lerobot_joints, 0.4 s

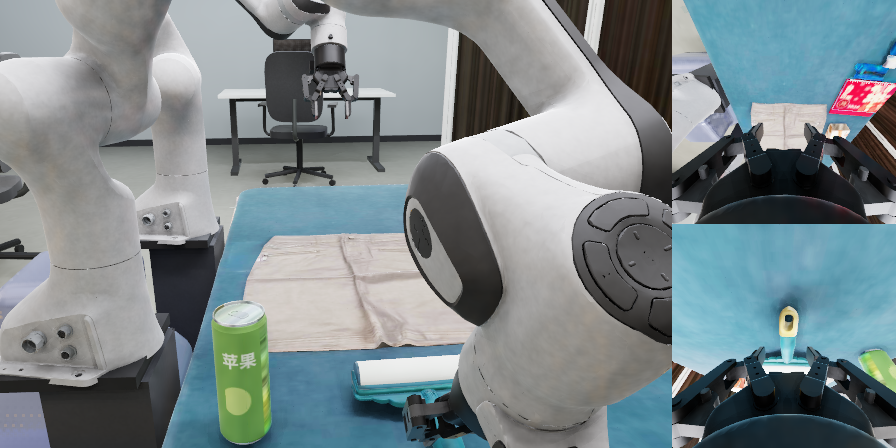R joints -21 33 -22 -113 40 108 -27, 429 -501 59, -2 62 -79, -100 -7 -3, 64. L joints 9 -25 22 -148 -16 112 -102, 336 363 261, 2 -44 -90, 100 5 0, 63. Camera 285 -919 408, 5 95 -31, 100 -5 0
{"right_j1.pos": -21.2, "right_j2.pos": 33.2, "right_j3.pos": -21.8, "right_j4.pos": -112.5, "right_j5.pos": 39.8, "right_j6.pos": 107.7, "right_j7.pos": -27.1, "right_grip.pos": 75, "left_j1.pos": 9.4, "left_j2.pos": -24.7, "left_j3.pos": 21.7, "left_j4.pos": -148.2, "left_j5.pos": -15.6, "left_j6.pos": 112.3, "left_j7.pos": -101.6, "left_grip.pos": 75}

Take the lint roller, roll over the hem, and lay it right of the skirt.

{"right_j1.pos": -13.2, "right_j2.pos": 12.3, "right_j3.pos": -26.0, "right_j4.pos": -121.8, "right_j5.pos": 25.1, "right_j6.pos": 112.9, "right_j7.pos": -12.2, "right_grip.pos": 75, "left_j1.pos": 9.4, "left_j2.pos": -24.7, "left_j3.pos": 21.7, "left_j4.pos": -148.2, "left_j5.pos": -15.6, "left_j6.pos": 112.3, "left_j7.pos": -101.6, "left_grip.pos": 75}
